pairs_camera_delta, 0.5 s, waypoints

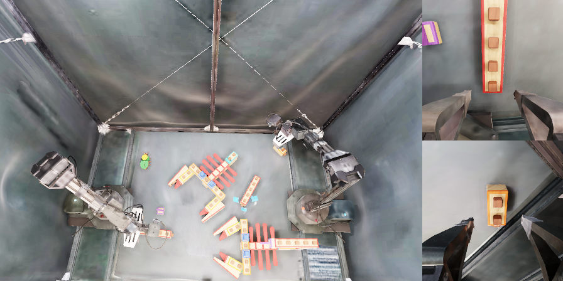R 361 14 1282, -3 42 91, 78 -56 28, 57. L -323 392 1102, -2 44 90, -11 89 -44, 56. Camera 1235, 2 -43 -90

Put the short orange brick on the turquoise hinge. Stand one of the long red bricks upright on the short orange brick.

R: position x=+1 y=+9 z=+18 rotation rx=-0.7 ry=+0.0 rz=+0.3 grip=+1 | L: position x=-3 y=+1 z=+4 rotation rx=+0.4 ry=-0.3 rz=+0.4 grip=+1
